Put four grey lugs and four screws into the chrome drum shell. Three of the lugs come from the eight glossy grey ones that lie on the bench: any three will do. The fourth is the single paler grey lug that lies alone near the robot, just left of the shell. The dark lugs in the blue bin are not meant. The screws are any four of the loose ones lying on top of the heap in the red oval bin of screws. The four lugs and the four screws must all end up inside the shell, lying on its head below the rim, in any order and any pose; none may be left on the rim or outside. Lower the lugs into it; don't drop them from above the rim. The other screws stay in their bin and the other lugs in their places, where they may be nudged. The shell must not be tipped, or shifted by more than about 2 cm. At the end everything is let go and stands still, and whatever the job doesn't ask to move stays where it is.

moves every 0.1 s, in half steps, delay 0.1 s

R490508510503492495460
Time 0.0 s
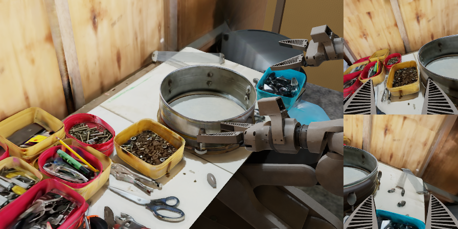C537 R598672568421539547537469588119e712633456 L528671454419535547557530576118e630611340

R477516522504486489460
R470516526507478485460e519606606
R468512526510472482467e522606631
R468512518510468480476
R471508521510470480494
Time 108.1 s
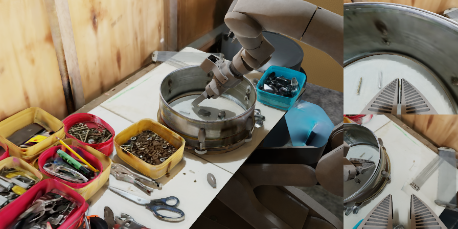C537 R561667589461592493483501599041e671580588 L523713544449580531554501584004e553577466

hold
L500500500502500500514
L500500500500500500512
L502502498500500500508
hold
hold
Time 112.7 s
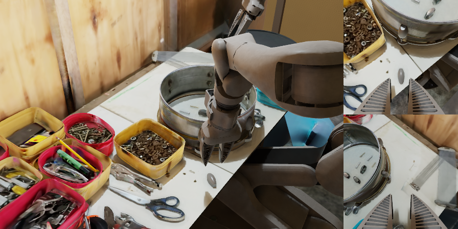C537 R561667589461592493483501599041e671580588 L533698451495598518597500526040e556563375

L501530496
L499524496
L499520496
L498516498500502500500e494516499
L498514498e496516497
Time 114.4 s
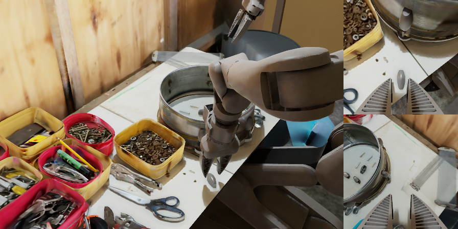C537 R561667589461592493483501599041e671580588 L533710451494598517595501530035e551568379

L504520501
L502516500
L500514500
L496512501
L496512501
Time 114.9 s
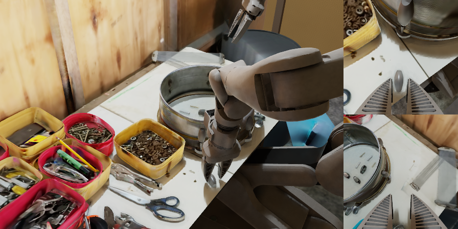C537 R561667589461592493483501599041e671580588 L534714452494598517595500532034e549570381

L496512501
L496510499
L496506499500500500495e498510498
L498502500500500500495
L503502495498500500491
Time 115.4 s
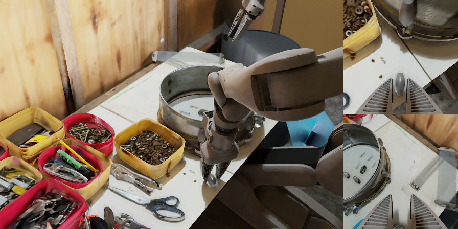C537 R561667589461592493483501599041e671580588 L533716452493598517595501532030e548571383

L503500496498502500491
L501500496498500500491
L503500496498500500491
L502500498500500500495
L500500498500500500495
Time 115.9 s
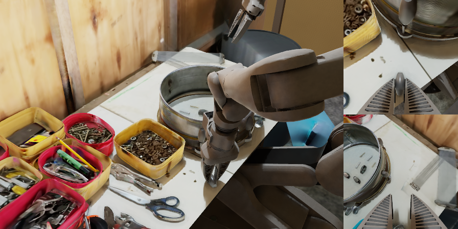C537 R561667589461592493483501599041e671580588 L533717452493598517595501531020e548571382

L500500498500500500495
L500500498500500500506
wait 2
L500470502
L501438506
L497408524500500500500
L490394537498500500500
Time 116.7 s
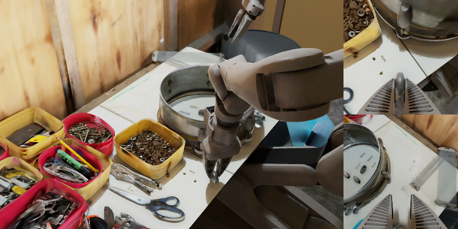C537 R561667589461592493483501599041e671580588 L534709452495599516595500531020e550568381

L484396546
L481402551495500503500
L484408560
L482414566494502501500e503436576
L483424574494502501500
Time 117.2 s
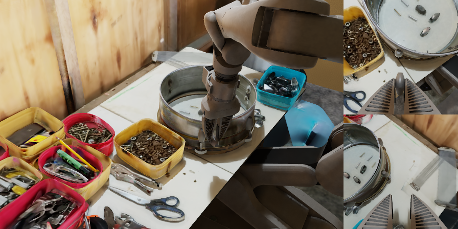C537 R561667589461592493483501599041e671580588 L533684466496599514595500531020e552551393

L486436577494500499500
L489456573494500499500
L489470571
L494478566496500499500
L496494569496500499500
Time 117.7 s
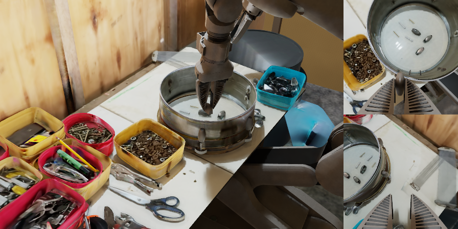C537 R561667589461592493483501599041e671580588 L529670484496599510595501531020e553541415

L493512572496500499500
L496520571496500497500
L500536561496500497500
L502554551496500497500e498530579
L502560549496500497500e499536575
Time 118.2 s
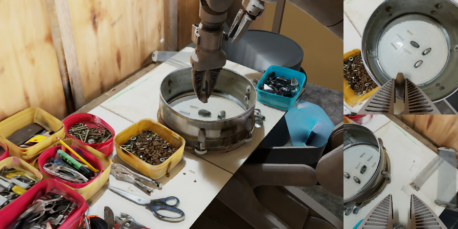C537 R561667589461592493483501599041e671580588 L527676501497600507595501531020e552545436

L497564542
L497572534498502498500
L500574529
L503576525498500498500
L502576519
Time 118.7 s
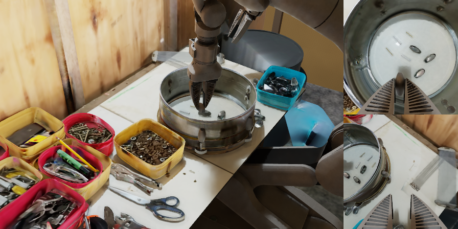C537 R561667589461592493483501599041e671580588 L526690508498600504595501531020e551554448

L501570515
L502548511
L502540509
L500538508
L501536506
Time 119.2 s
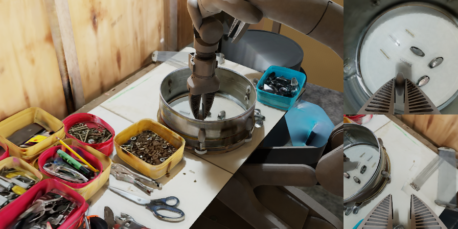C537 R561667589461592493483501599041e671580588 L527704510498600504595500531020e549562453

L499530506
L499524506
L499520506
L499516506e494520501
L499514504e494520501
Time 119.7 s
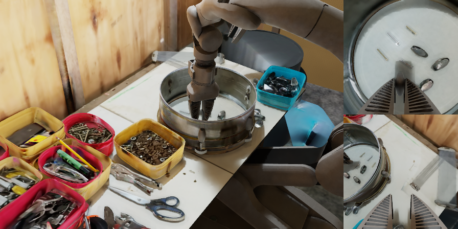C537 R561667589461592493483501599041e671580588 L527710511498600504595500531020e548567455

L498514502
L496512501
L497512504
L499510504
L497506504
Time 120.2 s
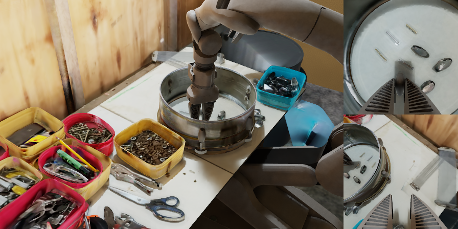C537 R561667589461592493483501599041e671580588 L527713511499600504595500531020e547569455

L495502503
L497500505
L497500505
L497500505
hold
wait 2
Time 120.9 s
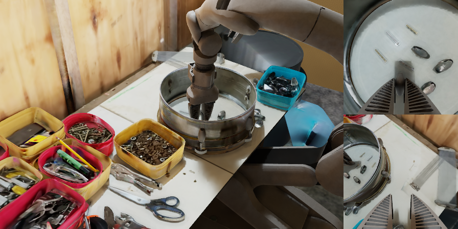C537 R561667589461592493483501599041e671580588 L527713511499600504595500531020e547569455

hold
L500500500498500500522
L500500500498500500522
L503502496498500500515
L505500497
L502500498
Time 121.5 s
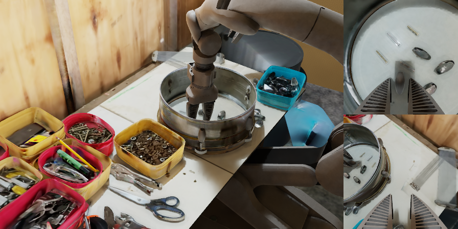C537 R561667589461592493483501599041e671580588 L526713511498600504595501531040e548570456

hold
hold
L500470498
L497438495502500500500
L483406492507500504500
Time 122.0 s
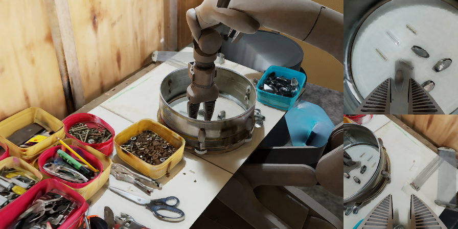C537 R561667589461592493483501599041e671580588 L527710510499600503595500531041e548567454

L472392486509500504500
L463388482511498504500e491440414
L458390477513500505500e492448409
L446400464511498506500
L446400464513498507500
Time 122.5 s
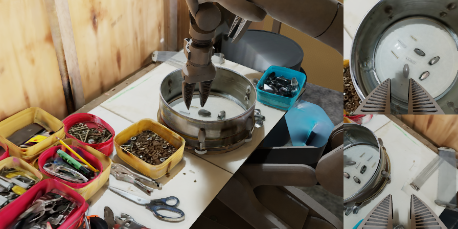C537 R561667589461592493483501599041e671580588 L520685506496599511595500531041e547554437

L440402463513500505500
L437406458513500505500
L432418453511498504500
L428424452511498504500
L444460464508498502500
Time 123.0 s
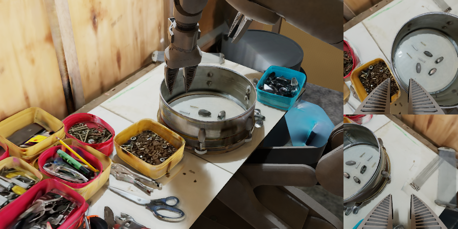C537 R561667589461592493483501599041e671580588 L505664495492597521595501531041e548547418

L466492479
L478506487e507490506
L482508490e508486510
L477492503
L482496500
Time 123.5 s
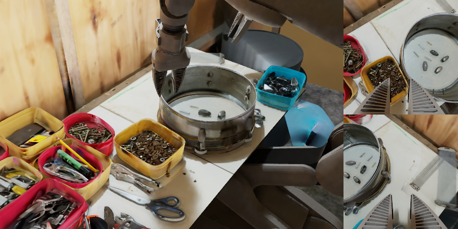C537 R561667589461592493483501599041e671580588 L498663490493597523595500532041e549546414

L484502497
L486502497
L487504495e507490506
L487504495e507488506
L491492506
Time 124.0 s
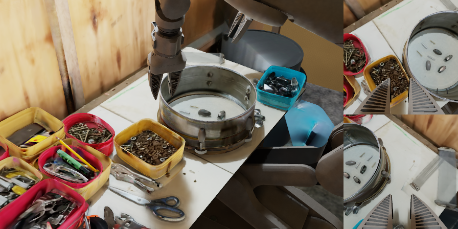C537 R561667589461592493483501599041e671580588 L495664488492597523595500532041e549545415

L494494507
L497496504
L497496504
L497498504
L497498504
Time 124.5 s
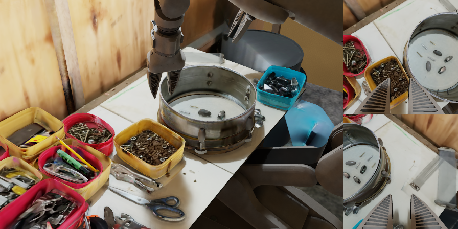C537 R561667589461592493483501599041e671580588 L495664489492597523595500531041e550545415

hold
hold
hold
hold
hold
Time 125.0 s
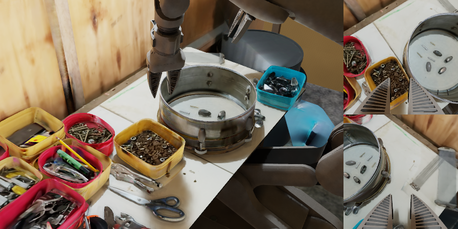C537 R561667589461592493483501599041e671580588 L495663489492597524595500531041e550545416

hold
hold
hold
hold
hold
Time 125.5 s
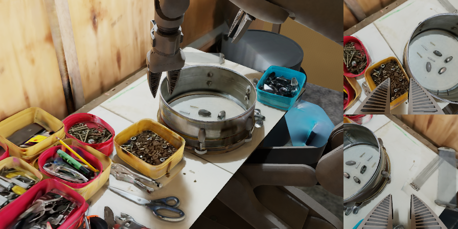C537 R561667589461592493483501599041e671580588 L495663489492597524595500531041e550545416

done
